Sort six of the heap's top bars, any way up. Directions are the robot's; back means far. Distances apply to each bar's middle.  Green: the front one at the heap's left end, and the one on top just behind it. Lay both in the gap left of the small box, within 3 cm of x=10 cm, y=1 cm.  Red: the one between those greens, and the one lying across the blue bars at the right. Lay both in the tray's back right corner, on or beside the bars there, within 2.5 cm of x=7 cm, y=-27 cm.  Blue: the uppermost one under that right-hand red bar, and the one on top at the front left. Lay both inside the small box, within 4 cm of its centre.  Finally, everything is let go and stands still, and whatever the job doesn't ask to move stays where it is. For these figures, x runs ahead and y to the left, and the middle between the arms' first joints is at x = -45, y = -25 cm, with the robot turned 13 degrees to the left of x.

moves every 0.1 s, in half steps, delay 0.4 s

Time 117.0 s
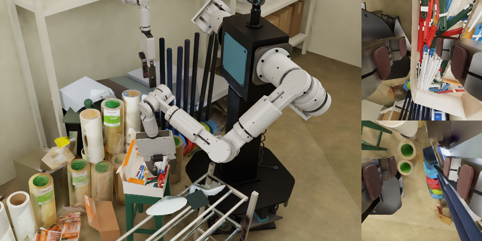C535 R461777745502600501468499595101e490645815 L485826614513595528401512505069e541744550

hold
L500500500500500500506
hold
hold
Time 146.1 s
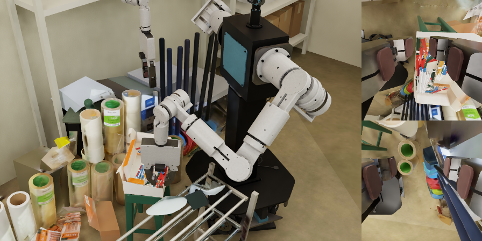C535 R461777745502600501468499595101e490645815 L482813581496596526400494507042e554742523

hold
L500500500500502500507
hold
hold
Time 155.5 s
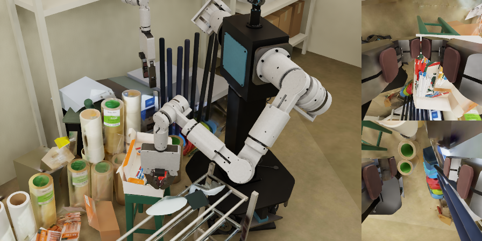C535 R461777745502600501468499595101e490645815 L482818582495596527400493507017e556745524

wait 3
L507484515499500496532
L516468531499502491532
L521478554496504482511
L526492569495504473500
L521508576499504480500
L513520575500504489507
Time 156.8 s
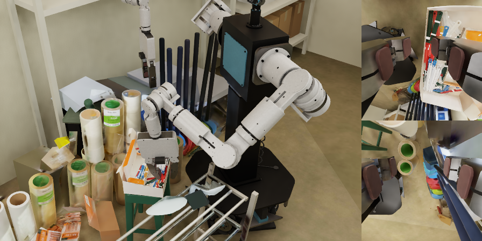C535 R461777745502600501468499595101e490645815 L488816597513596524401511510051e543739537

L503524510e508522518
L504506508
L502500501500500500508
hold
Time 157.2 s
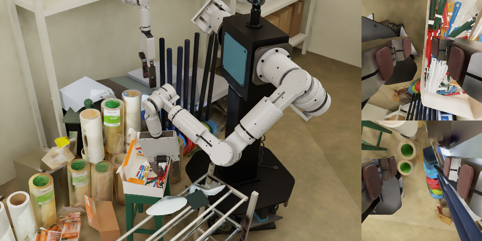C535 R461777745502600501468499595101e490645815 L489824608514596524401512510050e542743544

hold
hold
L500500500500500500507
hold
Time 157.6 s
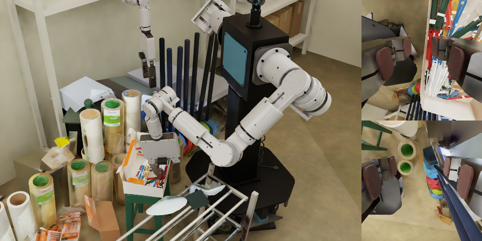C535 R461777745502600501468499595101e490645815 L490827609515596524401513510048e543745546

hold
L500500500500500500506
hold
hold
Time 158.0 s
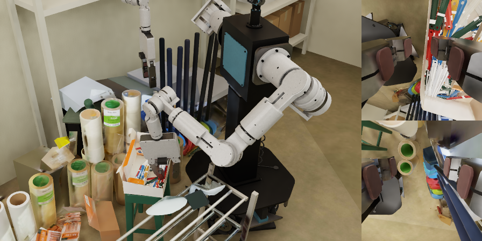C535 R461777745502600501468499595101e490645815 L490827609515596524401513510047e543745546

hold
L500500500500500500508
hold
hold
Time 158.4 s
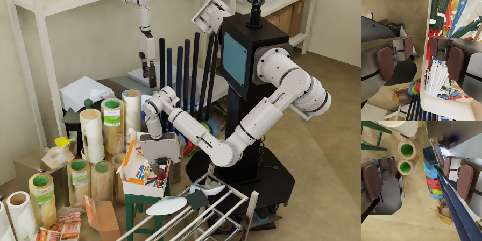C535 R461777745502600501468499595101e490645815 L490827609515596524401513510045e543745546

hold
L499500502500500500507
hold
hold
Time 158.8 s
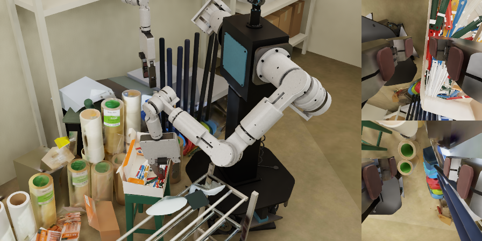C535 R461777745502600501468499595101e490645815 L490827609515596524401513510045e543745546

L500500500500500500507
hold
hold
hold
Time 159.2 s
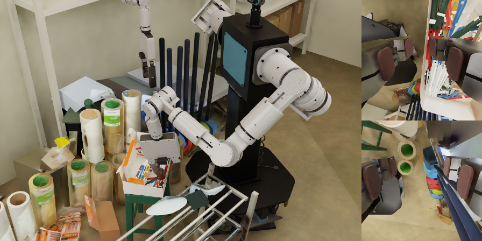C535 R461777745502600501468499595101e490645815 L490827609515596524401513510047e543745546

L500500500500500500508
hold
hold
L500500500500500500505
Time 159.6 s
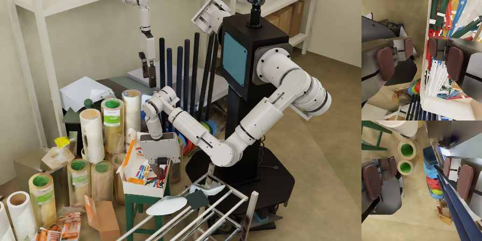C535 R461777745502600501468499595101e490645815 L490827609515596524401513510048e543745546

hold
hold
hold
L500500500500500500508
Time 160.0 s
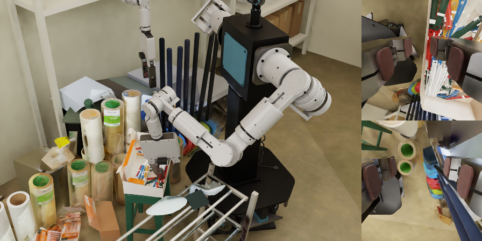C535 R461777745502600501468499595101e490645815 L490827609515596524401513510050e543745546

hold
hold
hold
L500500500500500500506
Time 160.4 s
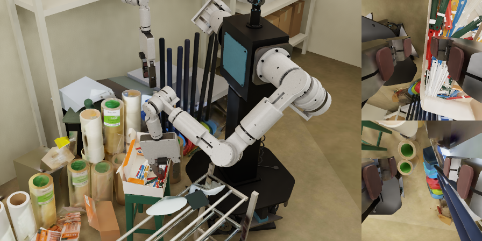C535 R461777745502600501468499595101e490645815 L490827609515596524401513510051e543745546

hold
hold
L500500500500500500507
hold
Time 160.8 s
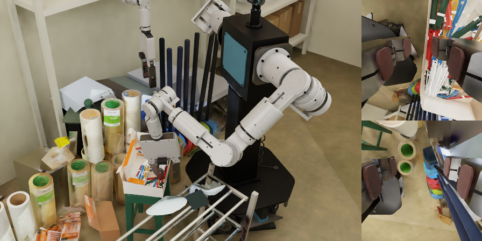C535 R461777745502600501468499595101e490645815 L490827609515596524401513510051e543745546

hold
hold
L500500500500500500508
hold
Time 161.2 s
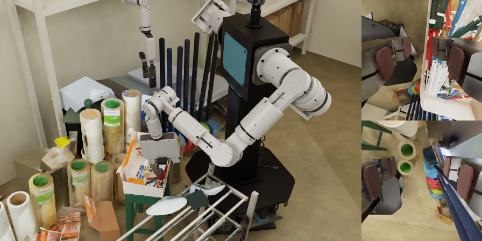C535 R461777745502600501468499595101e490645815 L490827609515596524401513510049e543745546

hold
L500500500500500500505
L500500500500500500505
hold
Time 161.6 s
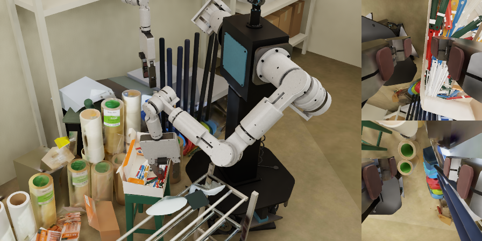C535 R461777745502600501468499595101e490645815 L490827609515596524401513510047e543745546

hold
L500500500500500500508
hold
hold
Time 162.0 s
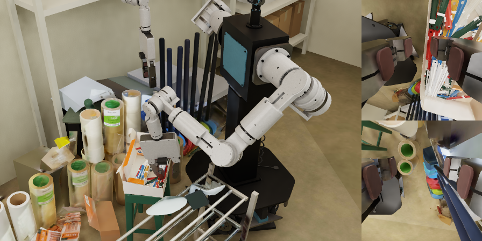C535 R461777745502600501468499595101e490645815 L490827609515596524401513510045e543745546

hold
L500500500500500500506
hold
hold
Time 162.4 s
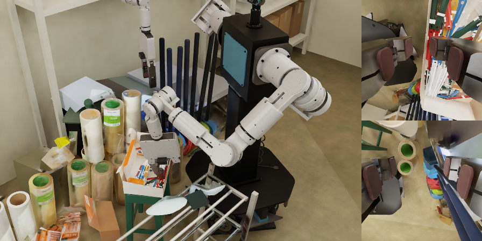C535 R461777745502600501468499595101e490645815 L490827609515596524401513510045e543745546

L500500500500500500507
hold
hold
hold
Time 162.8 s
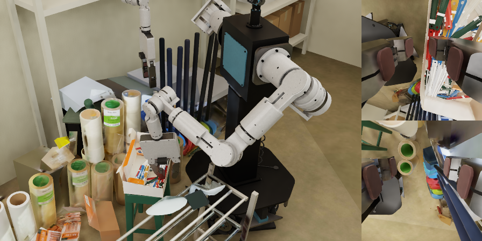C535 R461777745502600501468499595101e490645815 L490827609515596524401513510046e543745546

L500500500500500500507
hold
hold
L500500500500500500506
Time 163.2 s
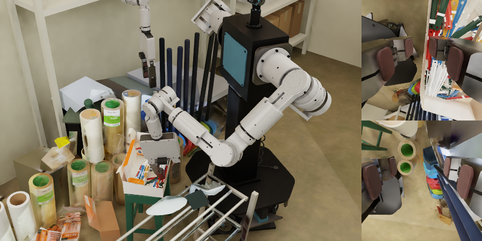C535 R461777745502600501468499595101e490645815 L490827609515596524401513510048e543745546

L500500500500500500505
hold
hold
L500500500500500500508
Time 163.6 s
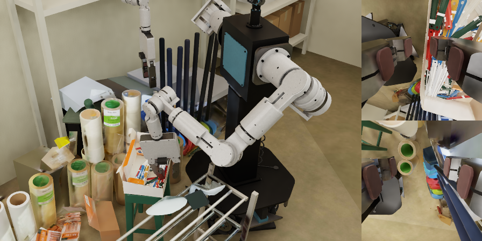C535 R461777745502600501468499595101e490645815 L490827609515596524401513510049e543745546

hold
hold
hold
L500500500500500500506
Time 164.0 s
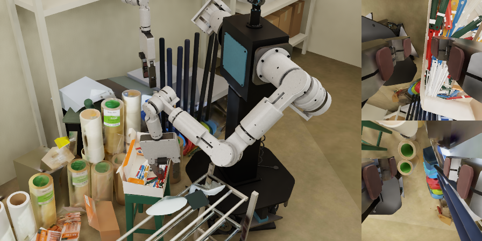C535 R461777745502600501468499595101e490645815 L490827609515596524401513510052e543745546

hold
hold
L500500500500500500507
hold
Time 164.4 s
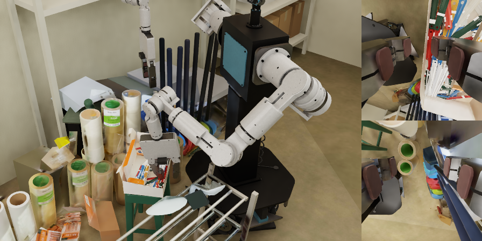C535 R461777745502600501468499595101e490645815 L490827609515596524401513510050e543745546

hold
hold
L500500500500500500508
hold
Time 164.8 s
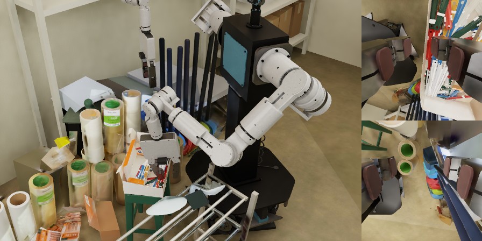C535 R461777745502600501468499595101e490645815 L490827609515596524401513510048e543745546

hold
L500500500500500500506
hold
hold
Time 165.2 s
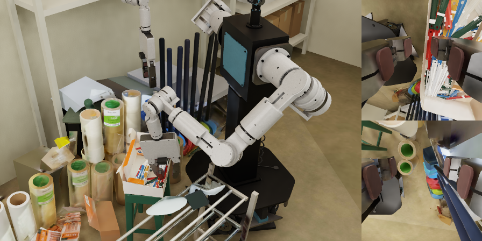C535 R461777745502600501468499595101e490645815 L490827609515596524401513510046e543745546

hold
L500500500500500500509
hold
hold
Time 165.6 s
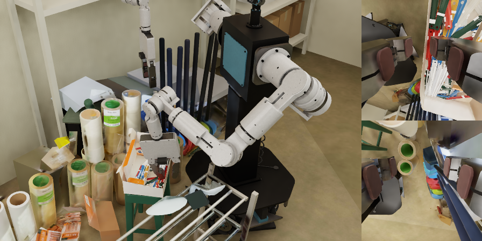C535 R461777745502600501468499595101e490645815 L490827609515596524401513510044e543745546

L500500500500500500505
L500500500500500500505
hold
hold
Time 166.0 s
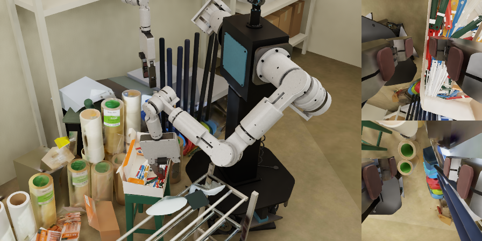C535 R461777745502600501468499595101e490645815 L490827609515596524401513510046e543745546

L502500501500500500508
hold
hold
hold
